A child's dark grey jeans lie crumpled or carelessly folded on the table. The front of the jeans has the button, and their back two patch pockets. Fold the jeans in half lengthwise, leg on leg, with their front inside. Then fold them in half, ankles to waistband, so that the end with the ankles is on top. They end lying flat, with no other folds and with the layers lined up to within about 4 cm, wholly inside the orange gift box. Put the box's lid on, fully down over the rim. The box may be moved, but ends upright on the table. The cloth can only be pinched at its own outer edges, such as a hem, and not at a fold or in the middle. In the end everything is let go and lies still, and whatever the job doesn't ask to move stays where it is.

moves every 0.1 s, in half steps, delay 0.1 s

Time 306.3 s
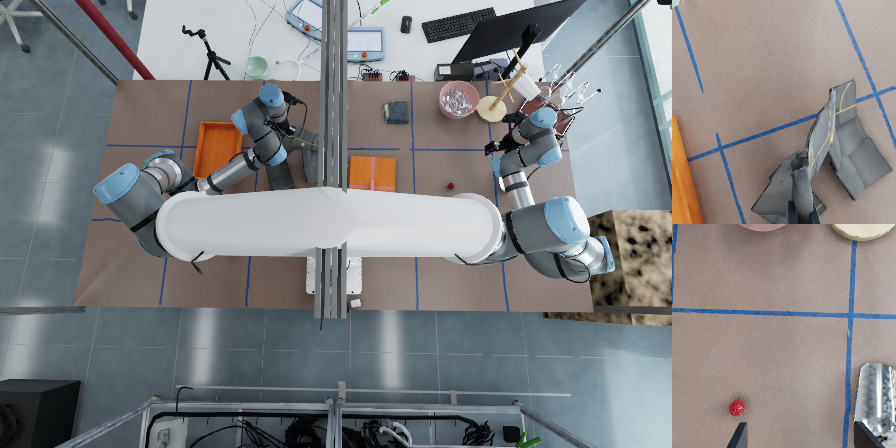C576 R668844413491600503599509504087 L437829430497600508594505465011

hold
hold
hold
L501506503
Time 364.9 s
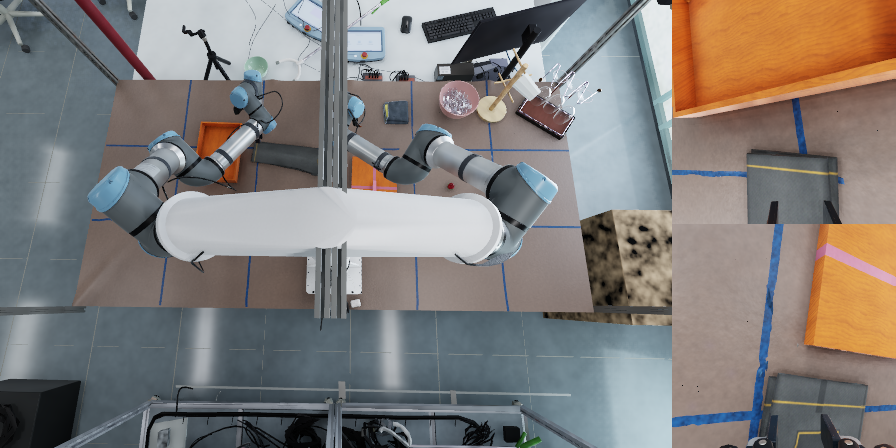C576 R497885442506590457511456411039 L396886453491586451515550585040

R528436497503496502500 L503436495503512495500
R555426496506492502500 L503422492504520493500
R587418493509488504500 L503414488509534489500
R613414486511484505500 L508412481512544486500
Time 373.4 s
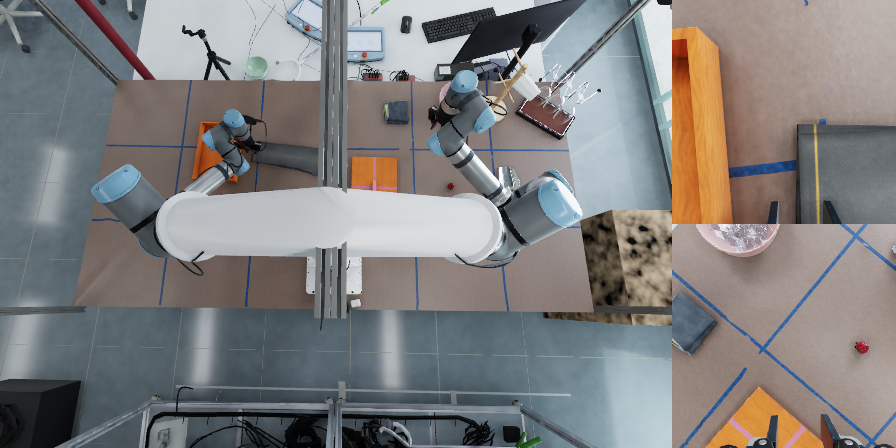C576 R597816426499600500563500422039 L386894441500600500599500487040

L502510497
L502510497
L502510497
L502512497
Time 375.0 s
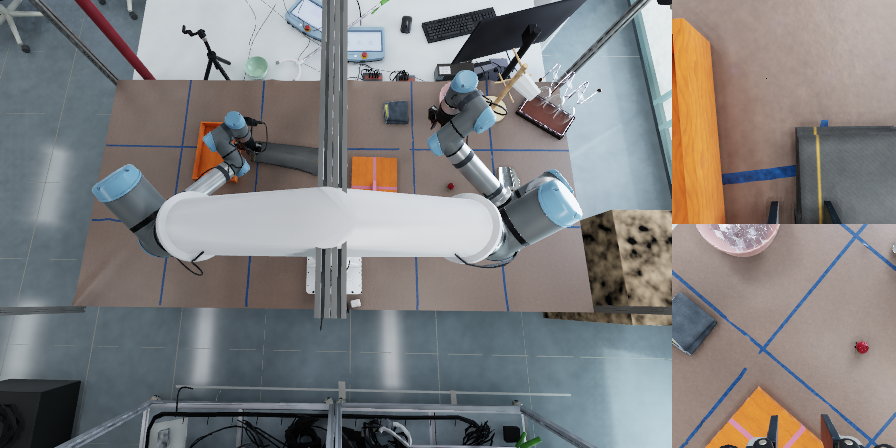C576 R597816426499600500563500422039 L387897441500600501599500486040

L500500500
L498498499
L498496499
L500494500
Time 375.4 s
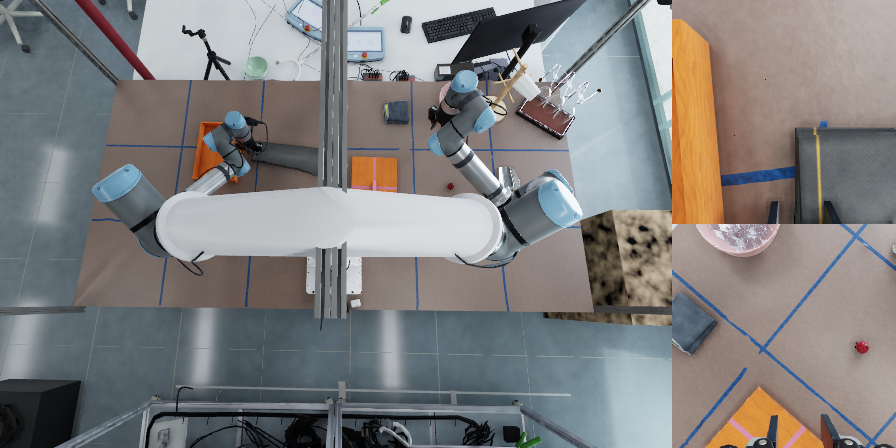C576 R597816426499600500563500422039 L387897441500600500599500487040

L501494498
L501496498501500498461
L501496498501500498461
L500498500500500500461
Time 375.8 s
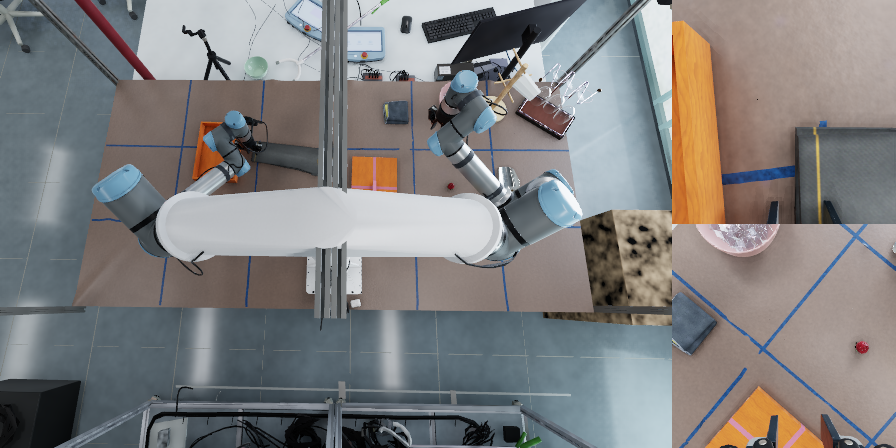C576 R597816426499600500563500422039 L387896441500600500599500486040

hold
L498500499500500500471
L498500499500500500486
L500500500500500500489
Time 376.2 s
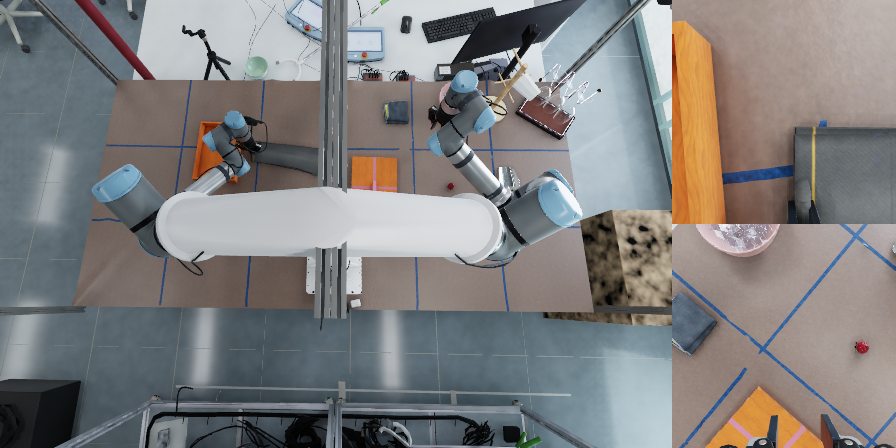C576 R597816426499600500563500422039 L387896441500600501599500487012

L500500500500500500489
L500500500500500500489
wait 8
L507458493500486500490
L513416484500474500490
L520378477500460500490
L523352472500452500490
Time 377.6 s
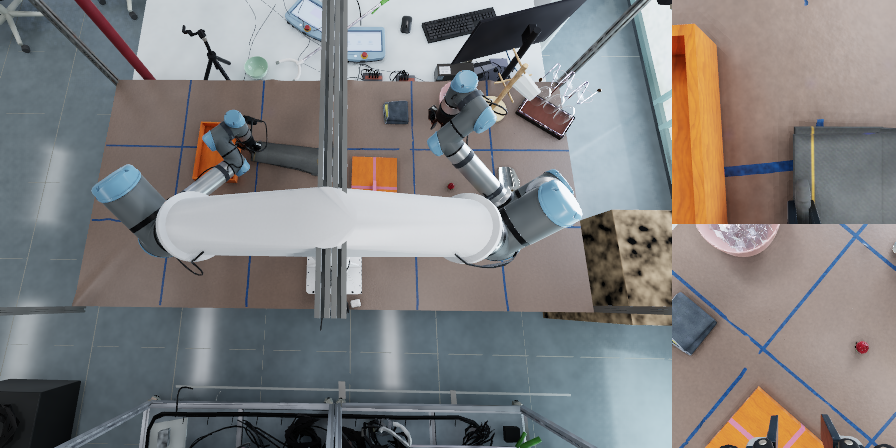C576 R597816426499600500563500422039 L388890440500600501600500493012

L526338469500448500490
L525330466499446502490
L521326466499444502490
L515326464497444501490
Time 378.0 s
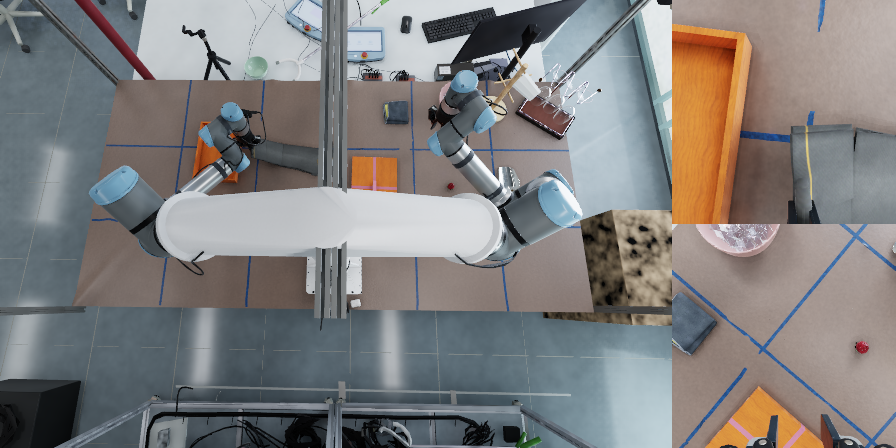C576 R597816426499600500563500422039 L391873437500600501599500512012

L507324461498442499490
L499324458500442500490
L493324457500440500490
L484326456500440500490
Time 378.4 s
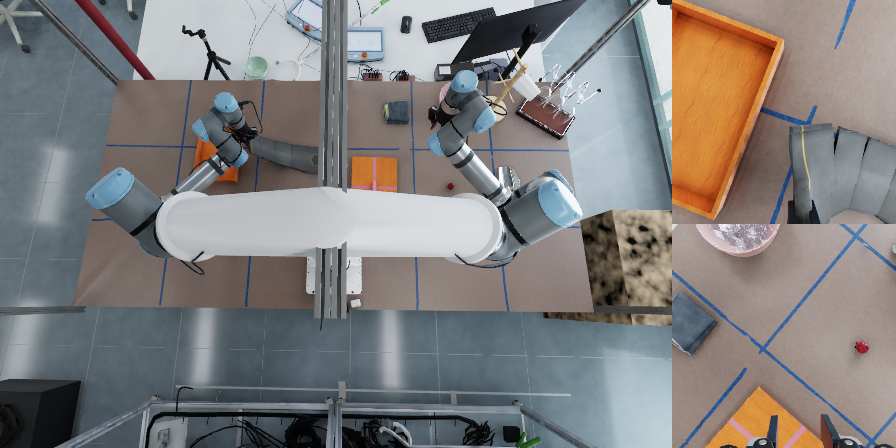C576 R597816426499600500563500422039 L392850432500600500593500538012

L478328454500440500490
L473328453500440500490
L469330453500440500490
L467330452500440500490
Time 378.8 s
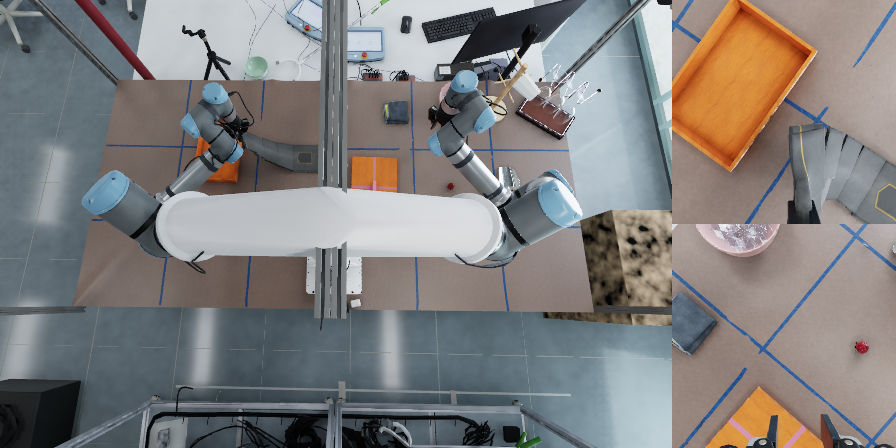C576 R597816426499600500563500422039 L389829426500600500580500560012

L465330452500440500490
L463330451500440500490
L457332452500440500490
L453332452500442500490
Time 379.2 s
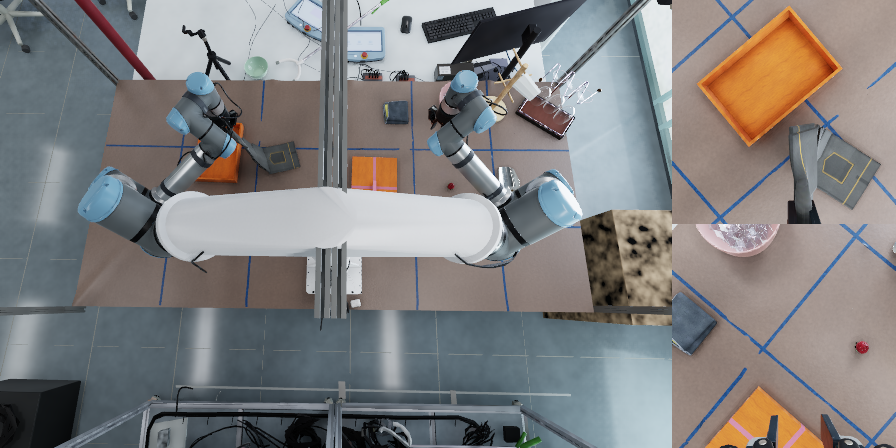C576 R597816426499600500563500422039 L385811422500600500565501576012

L442336454501442498490
L432340457501444498490
L419348460501446498490
L406354464500448500490
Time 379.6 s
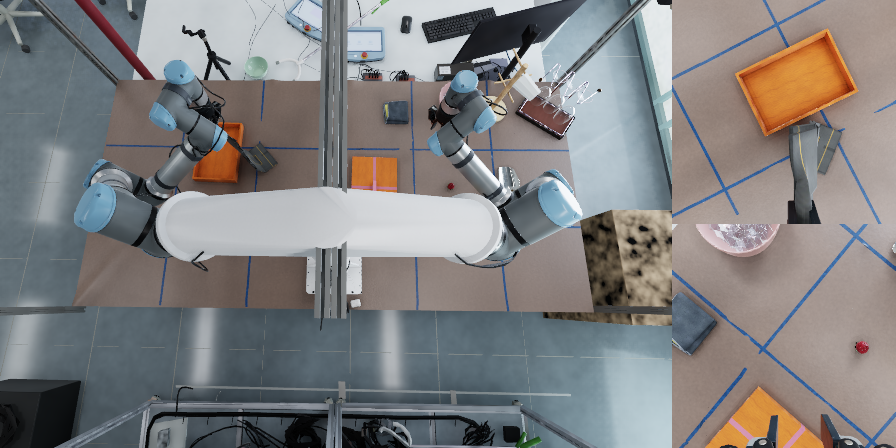C576 R597816426499600500563500422039 L378791416500600500545500589012

L390366470500454500490
L380374475500458500490
L370382478500460500490
L364386481500462500490
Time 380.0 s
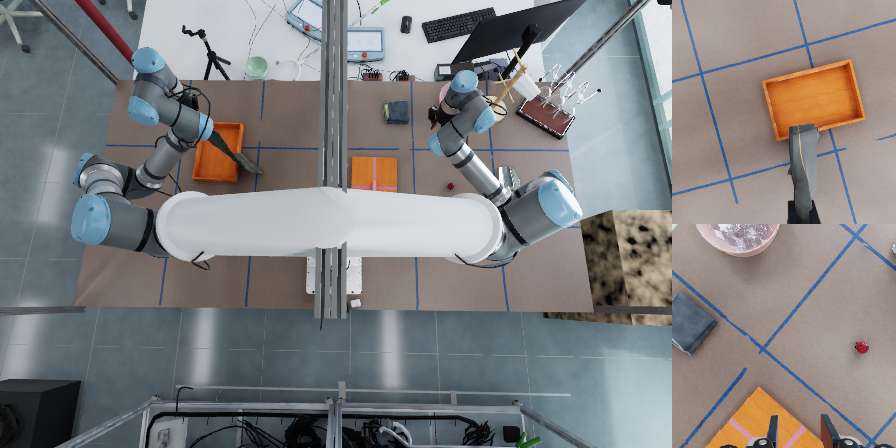C576 R597816426499600500563500422039 L363773412500600500524500597012

L361390481500462500490
L360390483500462500490
L394418486500472500490
L427444490500480500490
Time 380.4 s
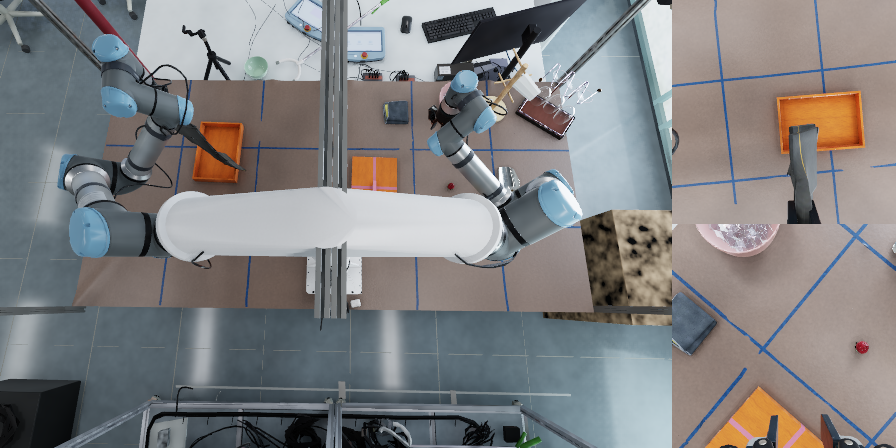C576 R597816426499600500563500422039 L349761411500600500511500599012

L458468494500490500490
L481484497
L491492499
L496496499
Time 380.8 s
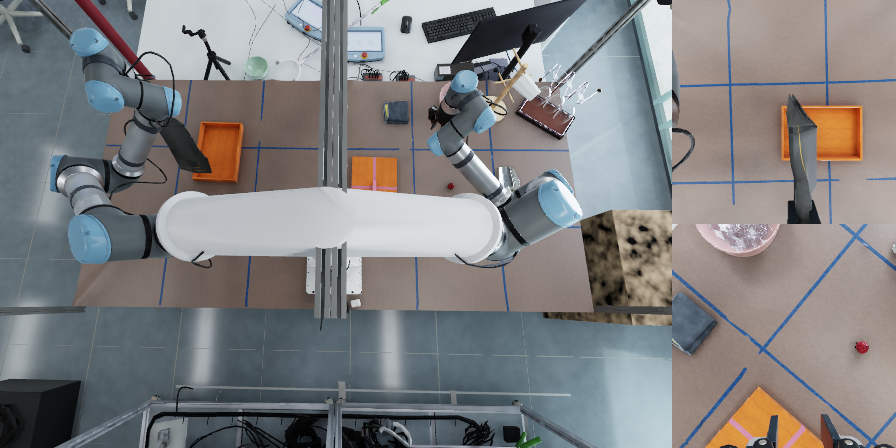C576 R597816426499600500563500422039 L342756410500600500505500600012

hold
hold
hold
hold
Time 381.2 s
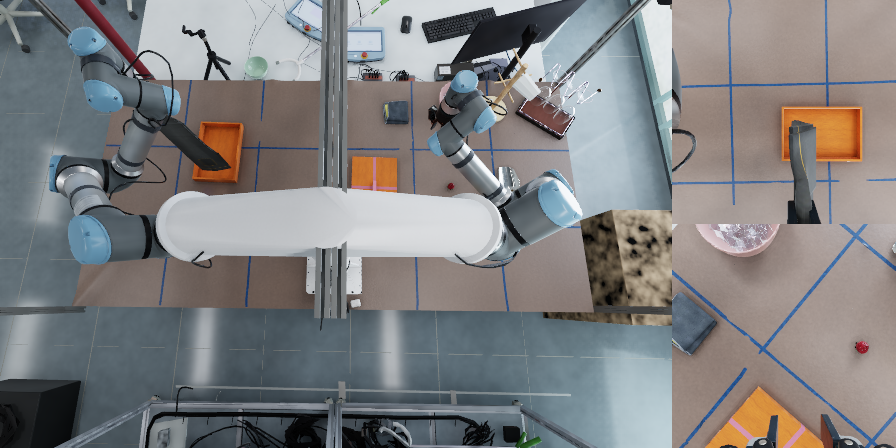C576 R597816426499600500563500422039 L341756409500600500504500600012

hold
hold
hold
hold
